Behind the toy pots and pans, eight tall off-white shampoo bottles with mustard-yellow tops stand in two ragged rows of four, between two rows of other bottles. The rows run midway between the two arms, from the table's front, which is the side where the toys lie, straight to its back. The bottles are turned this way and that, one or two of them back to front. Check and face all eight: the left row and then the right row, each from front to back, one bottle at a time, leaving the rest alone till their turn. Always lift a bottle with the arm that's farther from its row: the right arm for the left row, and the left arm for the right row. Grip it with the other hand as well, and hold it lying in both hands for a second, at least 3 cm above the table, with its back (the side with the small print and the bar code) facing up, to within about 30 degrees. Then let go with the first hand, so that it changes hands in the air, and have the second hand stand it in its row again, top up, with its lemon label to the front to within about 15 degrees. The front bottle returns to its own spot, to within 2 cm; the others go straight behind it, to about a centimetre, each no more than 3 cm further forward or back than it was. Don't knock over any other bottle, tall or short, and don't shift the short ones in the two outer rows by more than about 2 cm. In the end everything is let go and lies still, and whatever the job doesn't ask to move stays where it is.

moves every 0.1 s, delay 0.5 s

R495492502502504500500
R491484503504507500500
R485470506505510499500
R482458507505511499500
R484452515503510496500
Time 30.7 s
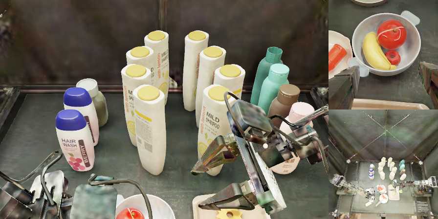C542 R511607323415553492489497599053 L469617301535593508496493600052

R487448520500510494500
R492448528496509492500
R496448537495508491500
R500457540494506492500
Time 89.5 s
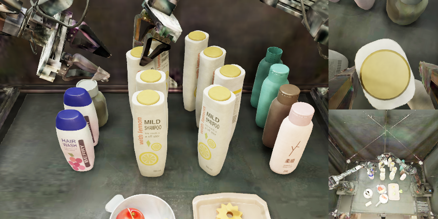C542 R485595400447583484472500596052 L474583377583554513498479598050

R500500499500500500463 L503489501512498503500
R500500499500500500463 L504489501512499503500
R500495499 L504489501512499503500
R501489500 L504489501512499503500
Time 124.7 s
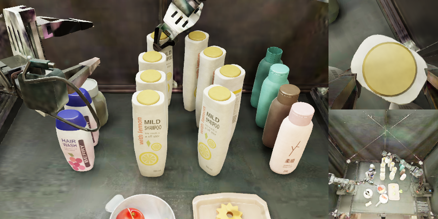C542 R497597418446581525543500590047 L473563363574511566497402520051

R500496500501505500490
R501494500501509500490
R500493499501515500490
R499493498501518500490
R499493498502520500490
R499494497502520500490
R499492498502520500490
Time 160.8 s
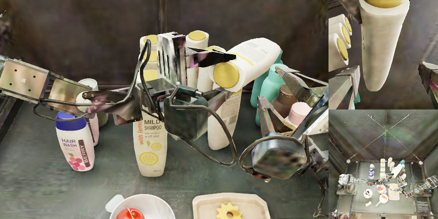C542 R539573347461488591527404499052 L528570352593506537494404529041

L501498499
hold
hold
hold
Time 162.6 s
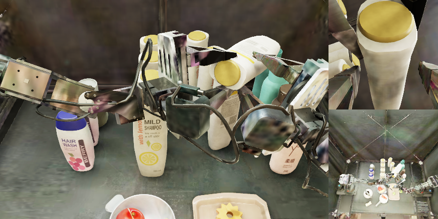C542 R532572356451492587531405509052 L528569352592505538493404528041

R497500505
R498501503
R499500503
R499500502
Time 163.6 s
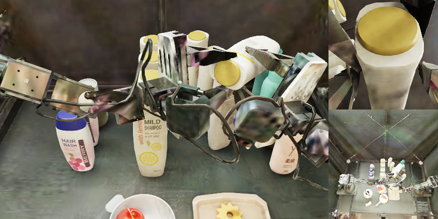C542 R530572359451492587531405509052 L528569352592505538493404528041

R500501500500500499463
hold
hold
hold
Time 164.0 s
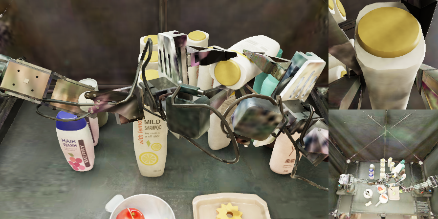C542 R530572359451492587531405509039 L528569352592505538493404528041

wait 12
L500500500500500500514
L500501501500500500511
L500500500500500500510
R500498500
R500497500
R500497500
R500497500
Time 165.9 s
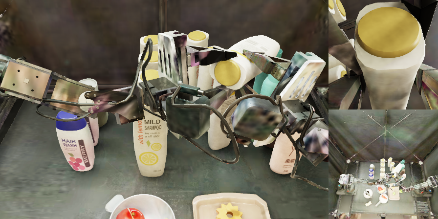C542 R530572359452493587530405510039 L528569352593504538493404527049

R500497499 L497503501
R500498499 L494505502
R500498499 L485509506
L477509511
R502495500494498500490 L466506512
R503490500488496500490 L459506508
R502491499489496501490 L469505504
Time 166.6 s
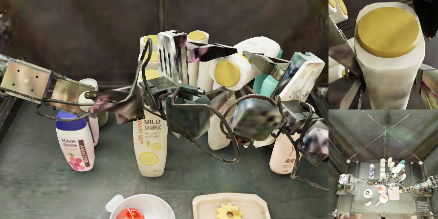C542 R530572359452493587530405509039 L528569352593504538493404527051

R502486499485495501490 L474505505497498501500
R504483500482494500490 L474507508494496502500
R507476500478492501490 L475507511491494504500
R509475499477491501490 L479508513489493505500
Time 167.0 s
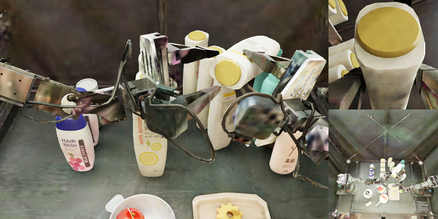C542 R530571359449498586529405514039 L518571355593504537493404528051

R510474498477490502490 L484509514486492505500
R510474496477490503490 L488509516484491505500
R509476494476489503490 L493508517483491505500
R508477491476489504490 L496504518483491504500
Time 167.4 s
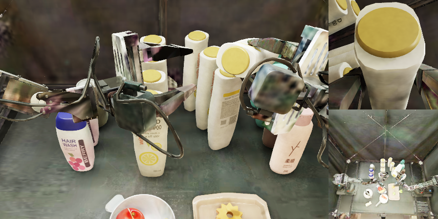C542 R532566359444514582526410534039 L510571356591507540493406532051

R505479489476489506490 L499504518482491503500
R502482486476490507490 L501503518481490503500
R497486484476490508490 L504505518480491503500
R493488482476490509490 L507508518480491503500
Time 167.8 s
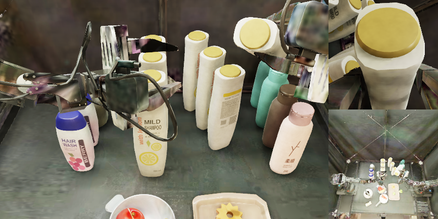C542 R537559359437535569520421558039 L505573360586519547495412547051

R487492483476491511490 L508511519479491503500
R484495485476492512490 L509511518479492503500
R479500491477493513490 L510510518479493503500
R475504497478495513490 L510510519480493503500
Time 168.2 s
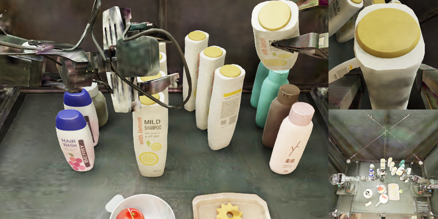C542 R541556356430550550514440579039 L505572366580532551491422562051

R473514503478496512490 L511509518479493503500
R473522507479496511490 L511509517479494503500
R475528512480498511490 L511509515480495502500
R477530514481499511490 L511509514481495502500
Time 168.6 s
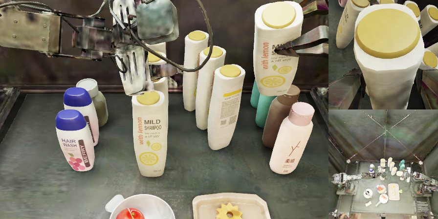C542 R538557351421554529509463592039 L507573373573546550487438577051

R483521512485501509490 L509509509487497502500
R486523512487502508490 L508508508488498501500
R486528512489501508490 L508508507488498501500
R487529514489501508490 L508507507488498501500
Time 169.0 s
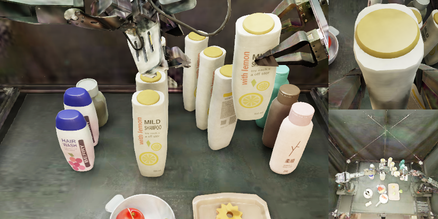C542 R531564353415551513505483598039 L510575378568560542483457589051

R490531515491503507490 L508508506489498501500
R491533513492503506490 L509509504489499501500
R492534511493503504490 L509509503490499501500
R494521509494503503490 L506506504493499501500
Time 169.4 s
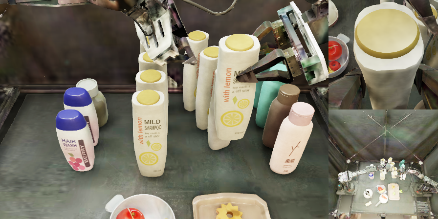C542 R527573355412547505502494600039 L513577380565567535480470593051

R496517508495504503490 L506506502494500501500
R497517506496504503490 L507507500495500500500
R498519505496504503490 L507509499495499500500
R498516505496504502490 L506507500495499500500
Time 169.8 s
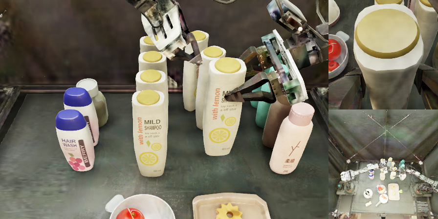C542 R525588359410543500500500600039 L515579381563573526478485596051

R498512505496504502490 L505506501496499500500
R498510505497504502490 L505505500496499500500
R499509505497504502490 L505507499497499500500
R499508505497504502490 L505507499497499500500
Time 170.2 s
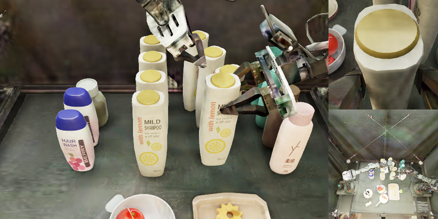C542 R524594359409542500500501600039 L517581380563575521478491597051

R499508504496503501490 L506507498497500500500
R498508504496503501490 L506507497497500500500
R499506504497503502490 L505505498
R499502505497503502490 L504504499
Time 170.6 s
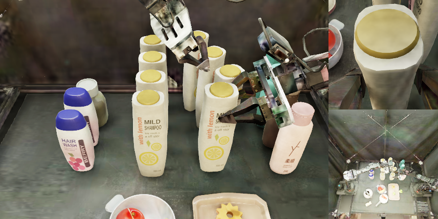C542 R524599359409542500501501600039 L518582379562577517478496597051

R499500505497504502490 L503503499
R498499505497504502490 L503502500
R499499505497504501490 L503502500
R499500504497503501490 L503502500
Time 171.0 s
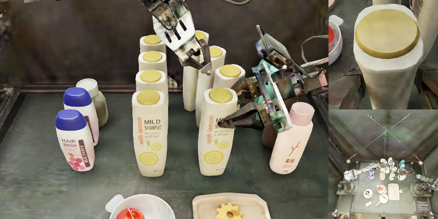C542 R524602359409542500500501600039 L519584378561577515477499597051

R499500503498502501490 L503502500
R499500502 L502502500
hold
hold
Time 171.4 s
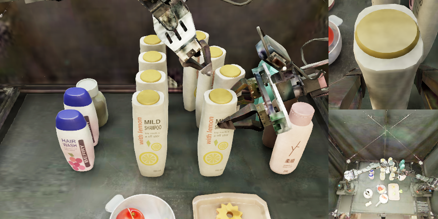C542 R524602360409542500501502600039 L519584378561578515477499597051

hold
hold
R500503500 L500493500499495500500
R500506500 L499486500498490500500
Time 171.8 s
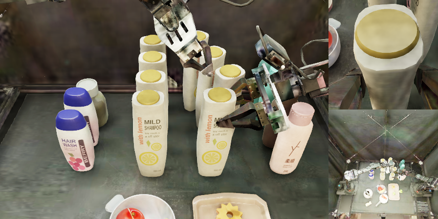C542 R524602360409541501503504600039 L520584378562577515477499597051

R500505500 L500481499498484501500
R500503500 L501481498498482503500
L503485496499480504500
L505488494500479504500
R501500499500500500514 L506492492501479504500
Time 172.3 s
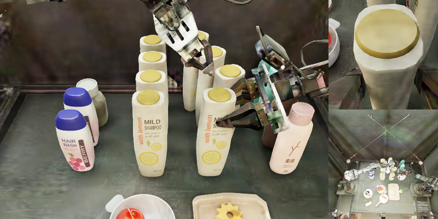C542 R524603360409541501503504600039 L520583378561577517471502596051

R501499499500500500509 L506497492501479504500
R504498499500500499507 L505504491501479504500
R507498500 L504509492502478503500
R512494500 L504516493503481502500
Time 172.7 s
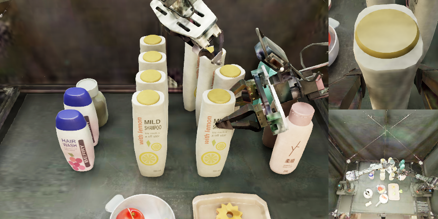C542 R524603361409541501503504600039 L521578377554580527450504587051

R515492500 L505519492503484501500
R520487499 L503512496502491501500
R523483498 L500503501502496501500
R529480497507501496506 L498497505
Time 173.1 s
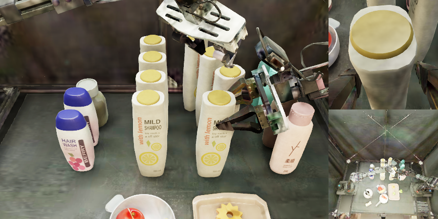C542 R524602361409541501503504600047 L524580372540582540426503568051

R534480495514501491506 L498496505
R524488495513500492500 L497496505
R522486494515501491500 L497496505
R523482493517502490500 L498497503
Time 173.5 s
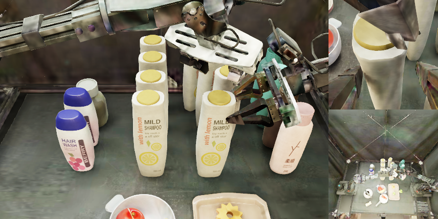C542 R529598361408540501503505600047 L526585369534582546419501558051

R523473491521503490500 L498497503
R518471490522502491500 L498498502
R510478494517500494500 L499497502
R507480497516499496500 L499497502
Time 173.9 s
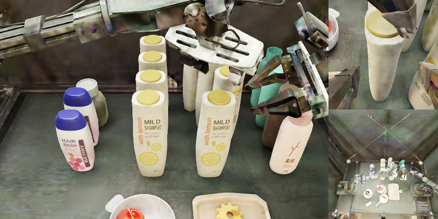C542 R538591359411546507504492600052 L526585369533582547418500558051

R507480500515501496500 L499498502
R505479499515501497500 L499498502
R502483499512500498500 L500498501
R501485501511499499500 L500497501
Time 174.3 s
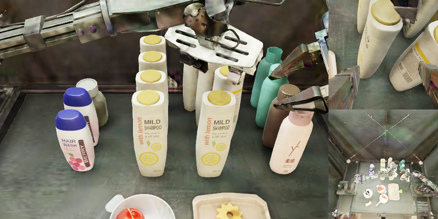C542 R546582355418553520504469595052 L525585370533582547418500557051

R501486502509500499500 L500498500
R501485502509500500500 L500498500
R500486501509499500500 L500498500
R500486501509500500500 L500498500
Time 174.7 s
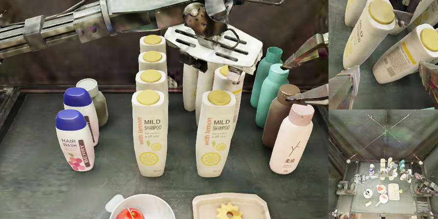C542 R549578354420553529503456590052 L525585370532582547418499557051

R500486501508500500500 L500498500
R498488500507499500500
R497491502504500501500
R496493502
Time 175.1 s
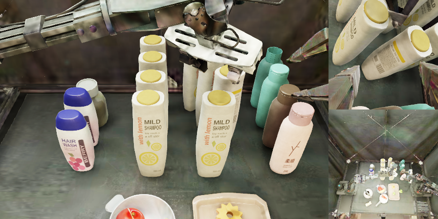C542 R551575354422552534501447585052 L525585370532582547418500557051

R496494501
R496494501
R496494501
R496495501
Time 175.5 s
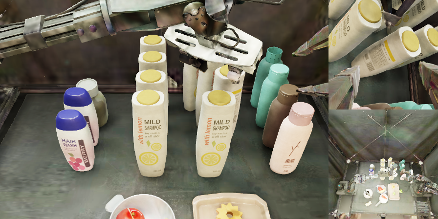C542 R552573354422551537500442581052 L525585370532582547418500557051

R497498501
R498499501
hold
hold
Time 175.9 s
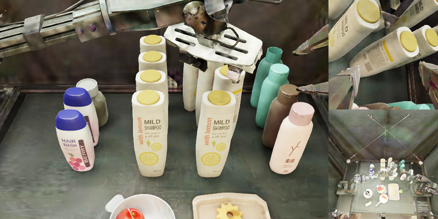C542 R552572354422550538501441581052 L525585370533582547418500557051

hold
R500500500501500499500 L506512507501499499500
R501498500503500499500 L511523516503497498500
L509523514503497499500
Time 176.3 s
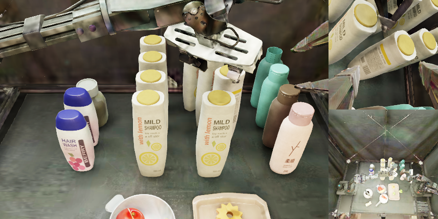C542 R551572354422549538501441581052 L525585370533582547418500557051

R501498500503499499500 L510532515503496501500
R502497501505500499500 L512534516503496501500
R502496501506500499500 L512533517502497502500
R502496500507499499500 L511526518
R502496501508500499500 L509519516
R503496502508500499500 L508516513
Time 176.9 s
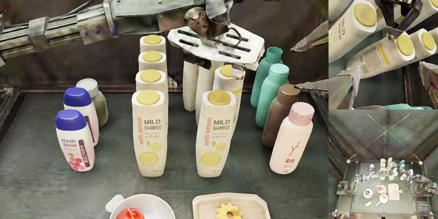C542 R551571354422550538500439579052 L528586374535579551416502555051

R503496500508499498500 L505514507
R503497501508500497500 L503513502
R503498501508500497500 L501513500
R503497501509500498500 L501513500
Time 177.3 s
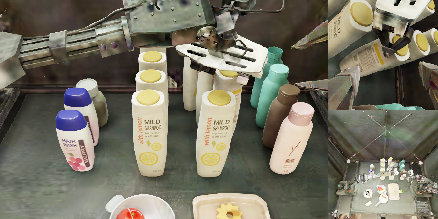C542 R552570355423547542500433575052 L532593380534577554414502552051

R504497502509501498500 L500513500
R503498502509500498500 L500511500
R503500501510500497500 L500506500500501501460
R503501502510501497500 L500505500500501501460
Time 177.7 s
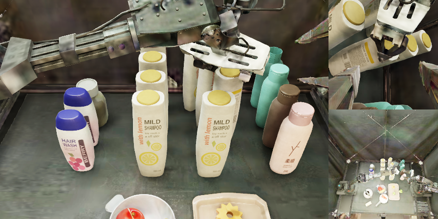C542 R552568355423545545498428569052 L533593382534577554414502551051

R503501501510500496500 L499505500499500501460
R503502502510500496500 L499504499499500501460
R504502503509501497500 L499503499499500501460
R503502502509501498500 L499503499
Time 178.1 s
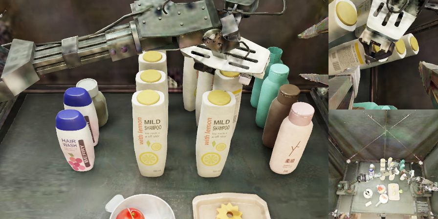C542 R552565355423540550498421561052 L533595382533577554415501552044

R503502502510501497500 L500501498500504501490
R503501502510501497500 L500497496500509500490
R503501502510501498500 L502496495500515500490
R503502502510502498500 L502495495499519500490
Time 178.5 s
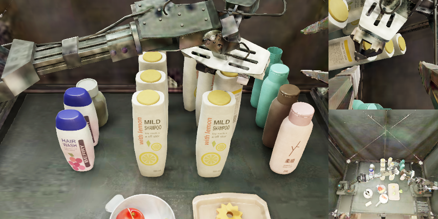C542 R552564355424536554496415552052 L533595382534577554415501552044

R503502502510502498500 L503495494499521500490
R503502502510502497500 L503495494500521499490
R502502503510502497500 L503495493500521499490
R502503502509502497500 L503495494500521499490
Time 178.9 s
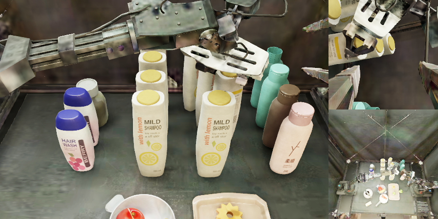C542 R553563354424532557495410543052 L534595382538577551420500560044

R502503502509502498500 L503496494499520499490
R502503502508501498500 L503496496499520499490
R502503502507501498500 L502496496499520499490
R502503503506502498500 L501496496499521499490
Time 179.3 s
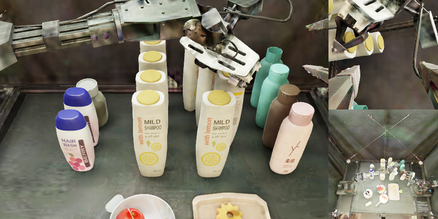C542 R553562354425526561495406534052 L535595380549578539439499579044

R501504502505501499500 L500497496499521499490
R501504502503501499500 L500498497499520499490
R502504502502501498500 L500499498499520499490
R502504502 L500501499499520499490
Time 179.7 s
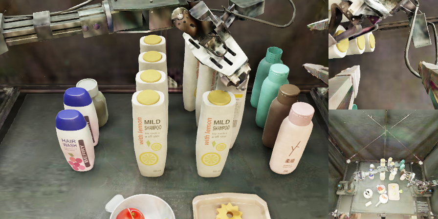C542 R553561354426522563494404527052 L535595380557578525461499592043

R501503502 L500502501499517500490
R501503502 L501502501499514500490
R501502502 L501503502499508500490
L501502502499503500490
